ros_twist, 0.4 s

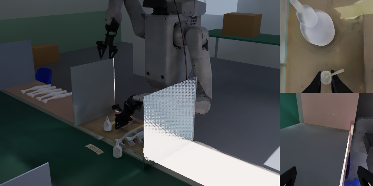R 277 -316 383, 31 0 -95, -95 1 -31, 89. L 479 -14 32, 16 -50 -85, -98 1 -19, 15. Camera 1650 1199 868, -71 -62 -34, -66 75 0

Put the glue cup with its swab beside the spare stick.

right_twist: {linear: {x: 0.000, y: 0.000, z: 0.000}, angular: {x: 0.00, y: 0.00, z: 0.00}}
right_gripper: {position: 0.089}
left_twist: {linear: {x: -0.061, y: -0.086, z: 0.090}, angular: {x: 0.01, y: 0.00, z: 0.00}}
left_gripper: {position: 0.010}
